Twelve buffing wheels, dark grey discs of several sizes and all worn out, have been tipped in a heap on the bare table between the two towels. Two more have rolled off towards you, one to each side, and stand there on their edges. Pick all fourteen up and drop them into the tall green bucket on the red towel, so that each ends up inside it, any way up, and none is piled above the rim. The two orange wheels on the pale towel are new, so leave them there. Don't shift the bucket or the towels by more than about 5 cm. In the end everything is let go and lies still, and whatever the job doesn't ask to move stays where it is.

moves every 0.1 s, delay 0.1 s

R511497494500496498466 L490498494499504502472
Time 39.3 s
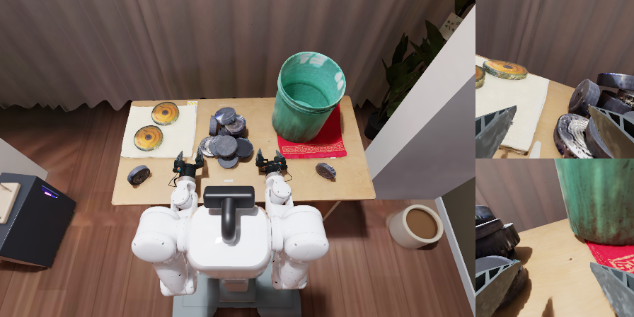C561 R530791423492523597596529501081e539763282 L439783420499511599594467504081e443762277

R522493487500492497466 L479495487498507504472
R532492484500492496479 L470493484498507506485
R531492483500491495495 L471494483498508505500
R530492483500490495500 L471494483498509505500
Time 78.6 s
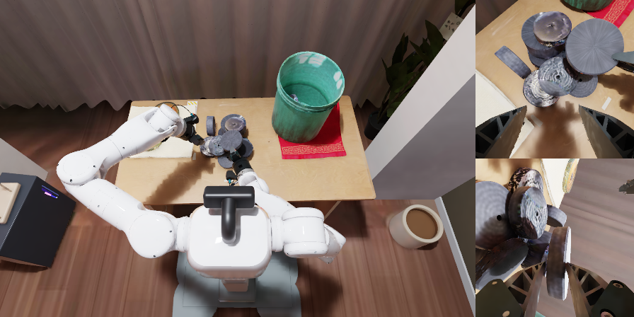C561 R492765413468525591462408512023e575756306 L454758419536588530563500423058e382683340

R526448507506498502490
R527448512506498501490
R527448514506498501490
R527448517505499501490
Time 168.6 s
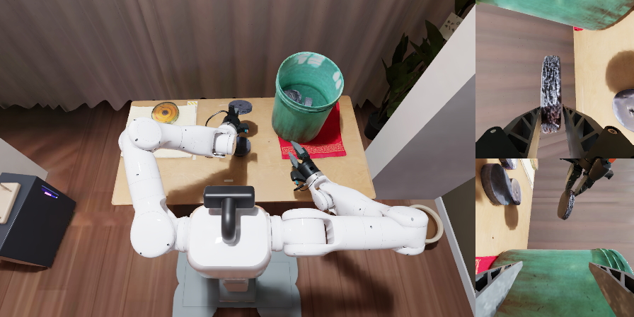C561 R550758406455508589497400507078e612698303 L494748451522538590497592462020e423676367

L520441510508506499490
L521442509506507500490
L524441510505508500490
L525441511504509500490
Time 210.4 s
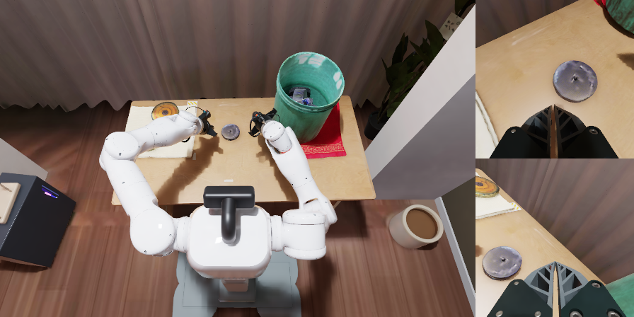C561 R511761451466549580574462556000e566753331 L465784449534580550582501442000e404690362

R487533506493503510500 L504511509501497499500
R488533507493504509500 L505510510501497499500
R487533506492504509500 L504511510501497499500
R486532506492504509500 L505511510e507515503
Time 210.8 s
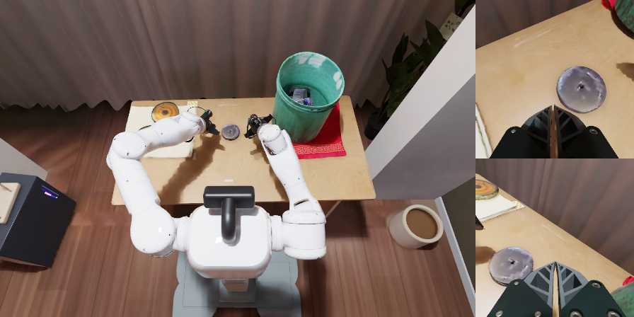C561 R507774454463553577581477555000e557756331 L466787454533578553584501446000e408694364

R487531507493504509500 L504512509501498499500
R491518504496502506500 L503508504
R492515504496502505500e493499505 L502507503500498499500
R492517506496502505500e492498506 L502507505
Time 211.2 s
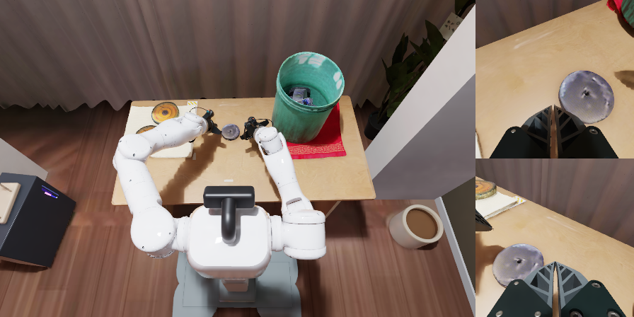C561 R504783455461554574584488552000e551757332 L468790456533577554585500447000e410698365

R492519504496501504500 L503508504500498500500
R494510502497501503500 L502506502
R495508503498501503500 L502505501
R495508504 L500505502
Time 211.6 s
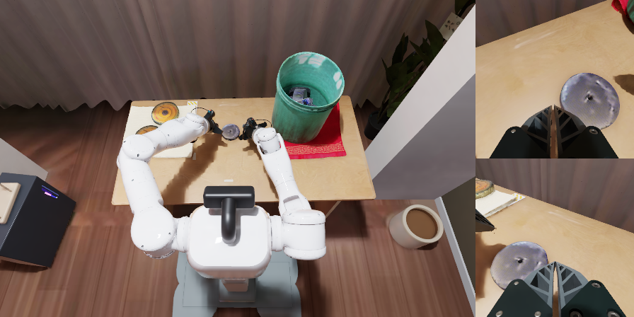C561 R502789457460556573586495551000e549756334 L468792458532577555586500449000e412700365

R496509503499501502500 L501505501
R496507502 L501504501
R496506502499501501500 L501504500
R496506502498501502500 L501504500
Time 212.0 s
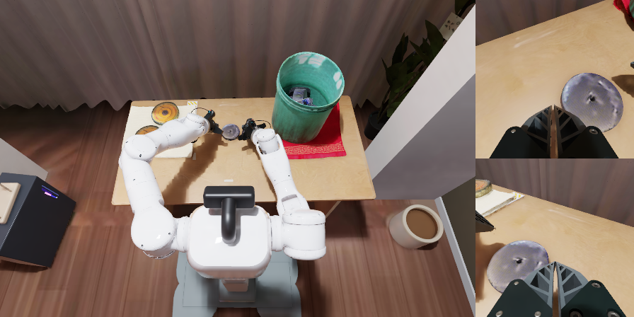C561 R501792458460556573587497550000e547756334 L469793459532577555586500449000e413701366

R495506502 L501504500
R496505502 L501503501
R497502501 L500502500
R498500501
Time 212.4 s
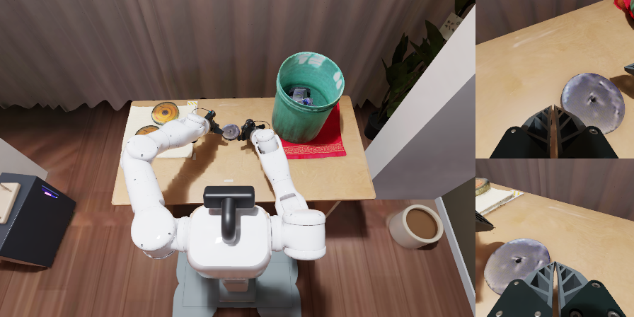C561 R500794459460556572587499549000e546756335 L469794459532577555586500449000e414702366

L500502499
hold
R498499500
R498499500
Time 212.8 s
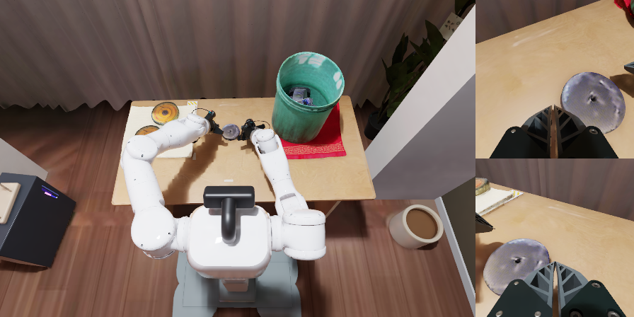C561 R500795459460556572587499549000e546756335 L469795459532577555586500449000e414702366

hold
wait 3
R499510500 L500510500
R499520500 L501520501
R499524499 L502525499
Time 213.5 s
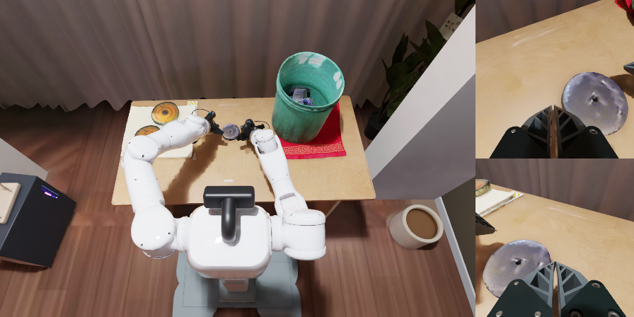C561 R499796459459555572587500549000e545756336 L469797459532577556586500450000e415704366

R499521499 L501523499
R494512498 L505513498
R490505497 L510505497
R494501493 L512500493
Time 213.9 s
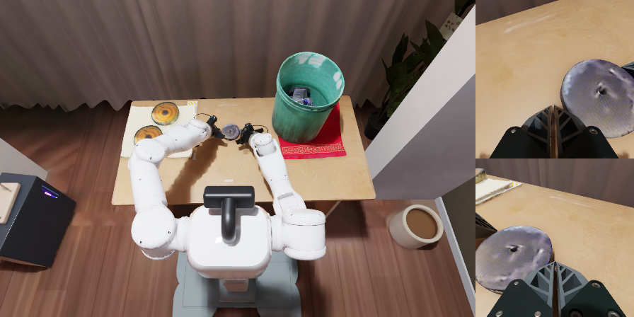C561 R498803459460556572587500549000e544756336 L470804459532577555586500450000e418708366

R500502488 L512500488
R507503482 L514500483
R510503479 L517499479e489501496
R513503475 L519498475e487501495
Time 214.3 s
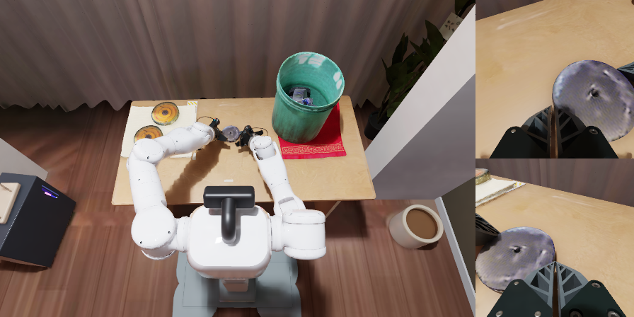C561 R499802455460556573587499549000e545758331 L473804455530577556587502450000e417708366

R514503472 L521499472
R515503470 L522499471
R514503470 L521499471
R514503470 L521498472
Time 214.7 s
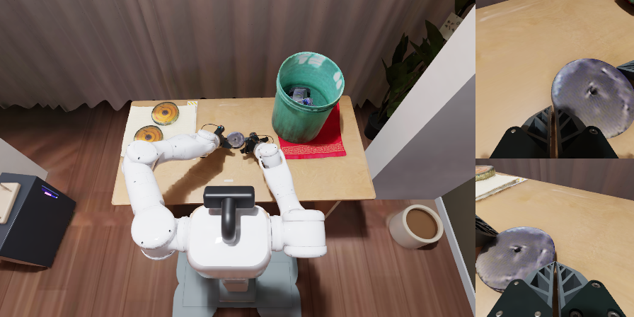C561 R505802443460556573587499549000e551762320 L480804443531577556587501450000e412708364

R514503471 L521497473
R512504474 L519497477
R509503477 L516498481e496505497
R510502487 L504497490e492503495
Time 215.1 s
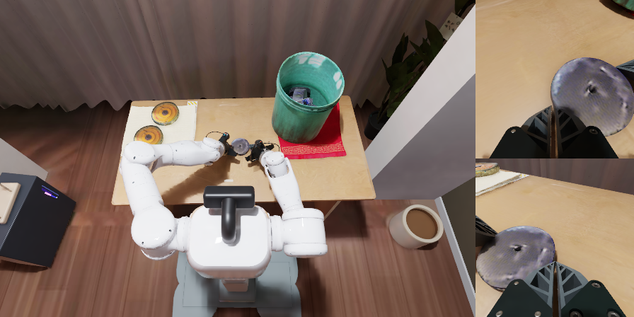C561 R510802435460556573587499549000e555763311 L485804435531577556587501450000e411708364

R513500496 L493496497
R514488502 L488485502
R514477503 L488475503
R512472498504498497540 L496476504501499499540
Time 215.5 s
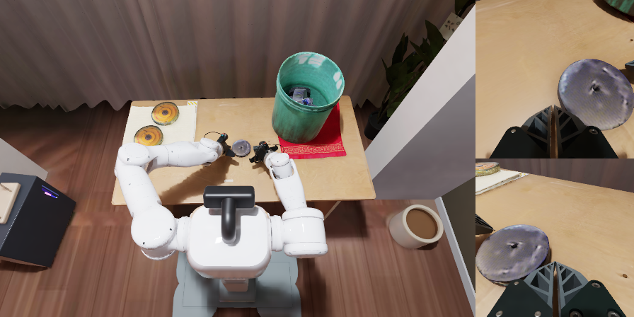C561 R515800433459556572587500549000e559762309 L483801433532577555586500449000e407707362

R513475493507497493540 L501482505500498499540
R515483489510495489540 L505489502497495500540
R515486489512494487526 L506492504497493501524
R516489487512494486512 L509494503497493501511
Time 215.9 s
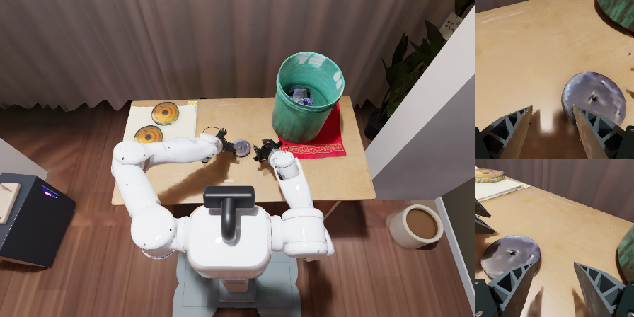C561 R520789431461551577583484553047e566761305 L483795434529578555589499455049e406704362

R516489486512494486500 L507495504496492501500
R516489486511495486500 L507496504496492500500
R515489486511494486500 L507497504496492500500e512507504
R515489487512494486500 L508499503495492501500
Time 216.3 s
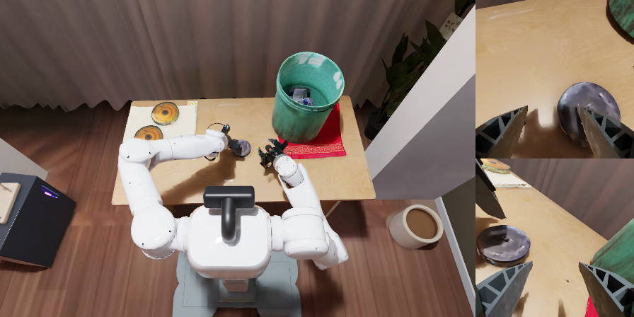C561 R526783427464544582573459554054e575757299 L485793436521582554594498466055e411704364

R516490487512494486500 L509499503495492500500
R516489487512494486500 L509499503496492501500
R517489487512494486500 L507499504496492501500
R516489486512494487500 L509499503496492500500
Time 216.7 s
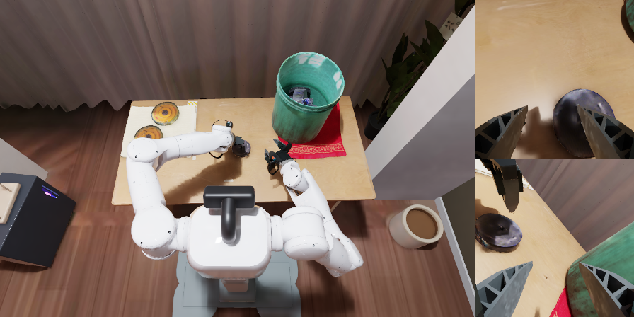C561 R532777422465534587556433548054e584750292 L488792437513586550598497480055e418706367

R516489487512495486500 L507499504496492501500
R515489487511495486500 L508499504496492501500
R514489487511494486500 L508499504496492500500
R515489487512494486500 L508499503496492500500
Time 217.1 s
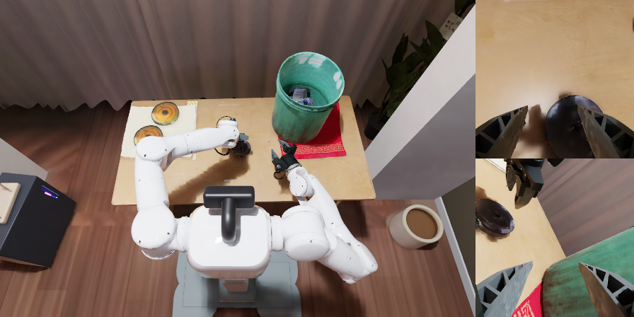C561 R537771417464525590541418540054e591743287 L490792439506588547600497491055e424707368

R515489487512494486500 L508500504496491501500
R515489487511494486500 L509499504496491501500
R514488487511494487500 L509499504496492500500
R513489488511494488500 L507499504497493500500e518507500
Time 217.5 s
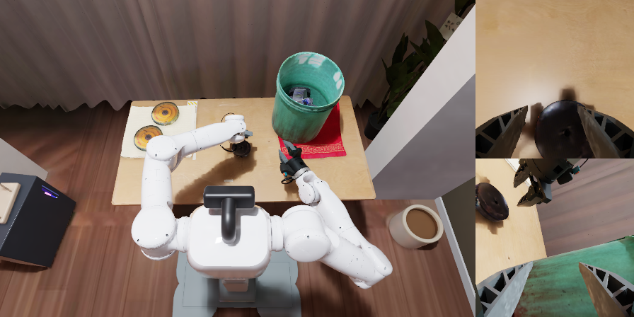C561 R543765413460516590520405525054e597735283 L493792440500591541600499504055e432709369

R511492490509495489500 L506500503497493500500
R510495492506497491500 L507501501497495500500
R508496494505498493500 L505500501498497500500
R506496495504498495500 L504500501498498500500
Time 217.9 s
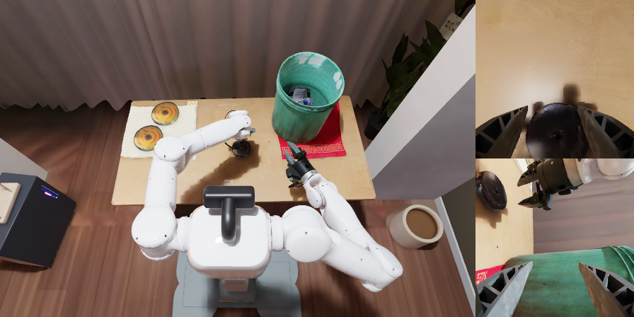C561 R547760409456509589504401512054e601728281 L495791441496593538599499513055e439710370

R505497495503498496500 L503500502
R505497496502498496500 L504500502499498500500
R505497496502499496500 L504500501
R505496496503499496500 L504500501499499500500
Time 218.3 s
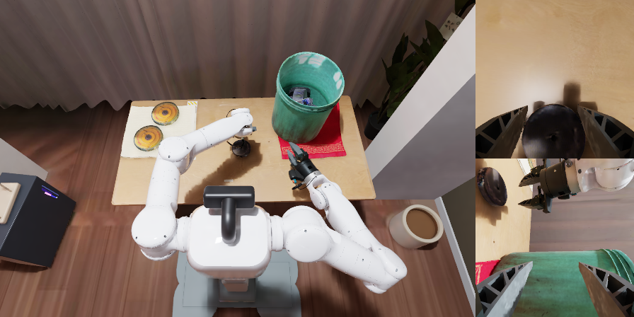C561 R549759407455508589499400508054e602726280 L496791442495593536599500516055e442710370

R503498496502499498500 L503500500
R501500498
hold
hold
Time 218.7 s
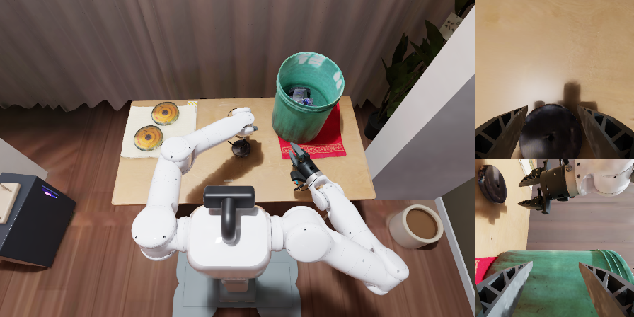C561 R550758407454507589497400506054e602724279 L497791442494593536599500516055e443711369

hold
R497504494500500499485 L499511503504499501500
R495508489500500499485 L497521507508499501500
R493510486499501500491 L496527505506500502500
R492511485 L495526505504501502500
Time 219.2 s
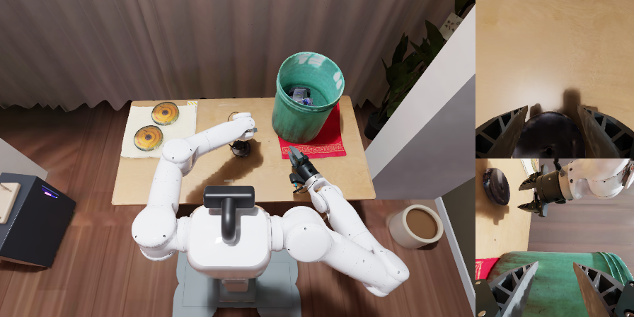C561 R549760404454507589496400506040e601724277 L496796444493590542598499517055e444713369

R491511484 L497522505
R492511485499502500500 L497519504
R492511485 L499510502
R491511485 L499503500
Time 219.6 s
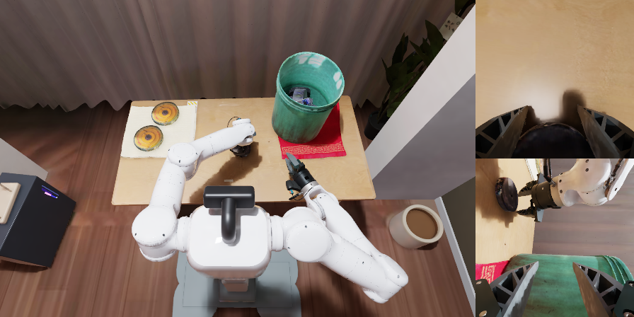C561 R545764398456508589495400507040e600725273 L496804446493589545599500517055e447717367

R492512486499502501500 L500500496
R492511486 L501499492
R491511485499501500500 L502499488498500499500
R492511486 L503499486496500499500
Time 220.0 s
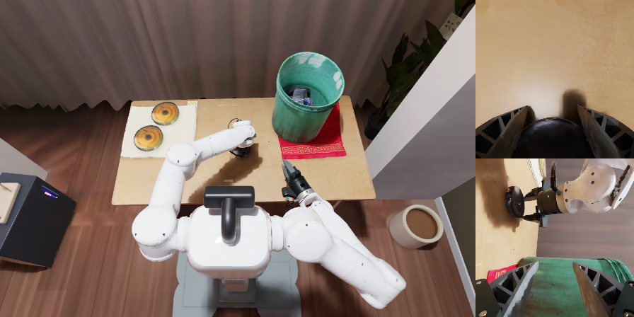C561 R542769392457509590495400508040e597725270 L496805443493590543599500517055e445717367

R491511486499502500500 L503499484491500498500
R491511486 L504499481486500497500e501503499
R491511485 L504498480489500498500e497505499
R492511486499501501500 L506500476492500498500
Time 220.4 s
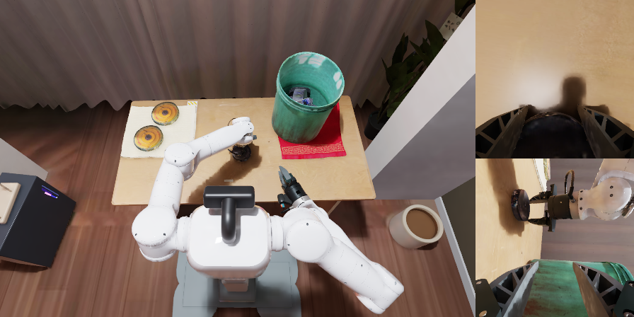C561 R538772387459510590495400508040e596726267 L497804437494595531599501517056e444717367

R492512486498502500500 L507502473495503498500
R492512486 L506501474498504499500
R491511485 L506501474500503500500
R492511486499502500500 L507501474500504500500
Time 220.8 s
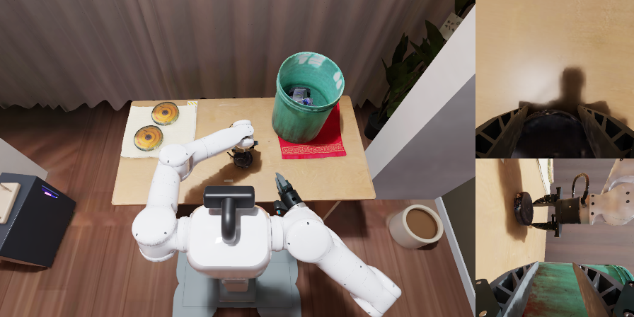C561 R535777381460511591495401509040e594727264 L499804427496597526599500514056e439719367

R493512486 L506501473499505500500
R492511485 L506501473499504500500
R493512485499502500500 L506501473500504500500
R493512485 L506502473500504500500
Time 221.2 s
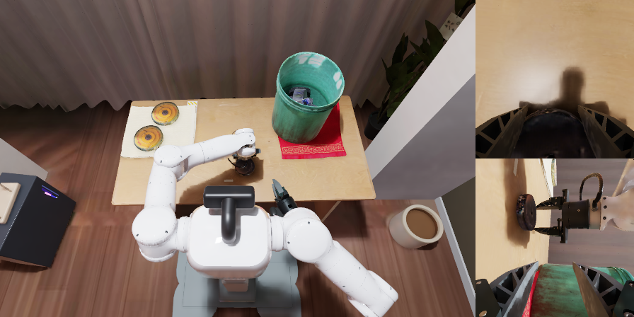C561 R532781376461511591495401510040e591728262 L502804416498597526600500509056e435719367

R492511485 L505502473500504500500
R493511486 L505501474500504500500
R493511485499502500500 L506501473499504500500
R493511485 L506501473499504500500
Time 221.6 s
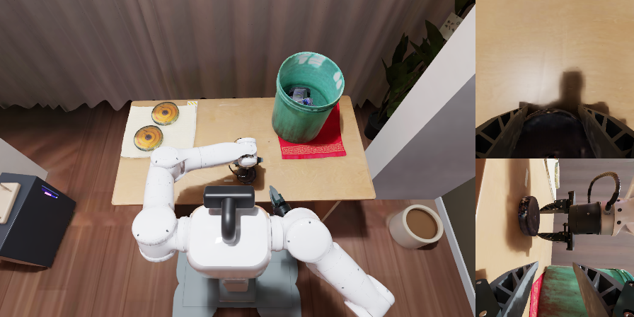C561 R528786369463512592494401510040e588729259 L504804405499597526600500503056e432721366

R492511485 L506501473500504500500
R493511485 L505500474500504500500
R493511484499501500500 L505501472499504500500e500494502
R493511484 L505501473500503500500e502492504
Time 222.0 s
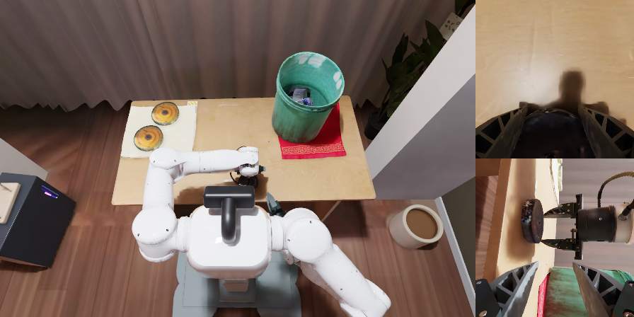C561 R525790363463512592495401511040e585729257 L507804394501597525600499499056e431721366

R493511484499502500500 L505500475501504501500
R494511485 L506499474500505501500
R493510485 L506500475500504500500
R494510484499501500500 L506500476500503500500
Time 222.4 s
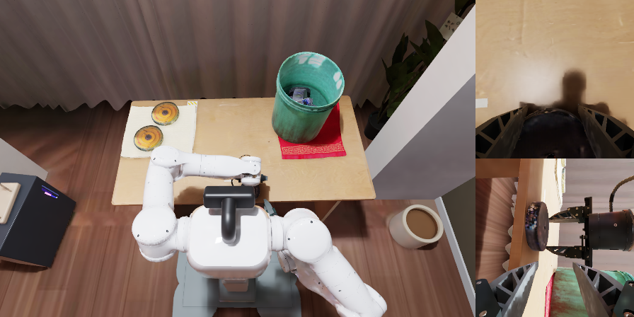C561 R523793358465513593495401511040e583730254 L508804385501597526600500494056e432719366

R493511484 L504494488499502500505e504487505
R493511484 L503488501500502500506e503480507
R494510486499502500500 L500477511
R495508489 L500475506
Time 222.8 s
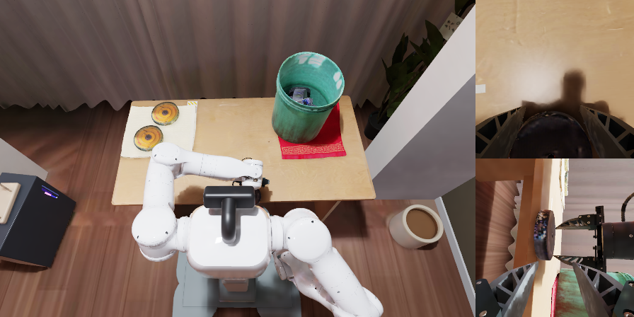C561 R520797352465513593495401512040e580731253 L510800382502597525600500492061e433715368

R495506491 L501477505
R497504494 L501486504e501479505
R497503498 L500489502e502477505
R497503500 L499488504
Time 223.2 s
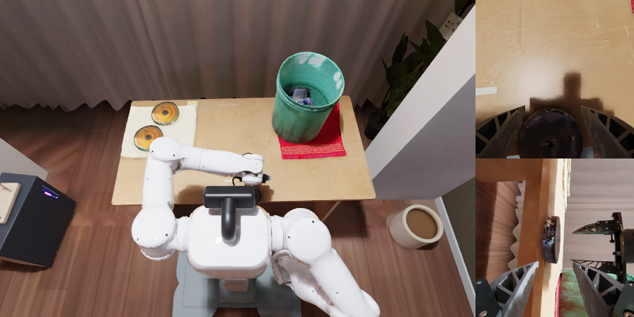C561 R518800348466514593495401513040e578731251 L510793383502597525600500492062e433709369

R497503500 L500488503
R498502500 L500490501
R498502500 L500491501e501482503
R498502501 L500492501e502480503
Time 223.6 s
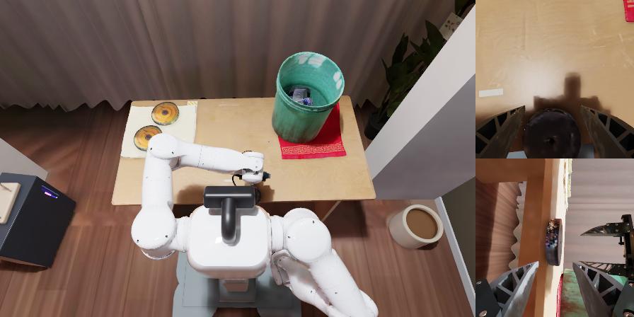C561 R517800348466514593495401513040e577732251 L510789383502597525600500491062e433705370

R498501501 L499491504
R498501501 L499492502
L500496500
L500498501
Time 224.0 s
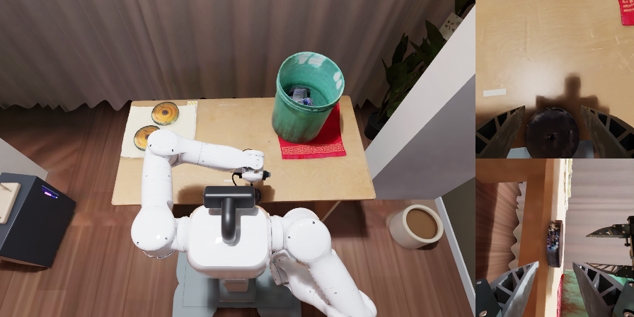C561 R516801348466514593495401513040e577733252 L510787383502597526600500491062e433700371

hold
hold
R497502509500498500500 L494488504500502499500
R494503517499496500500 L488476507501504499500
R493502523500495500500 L482474514503506499500
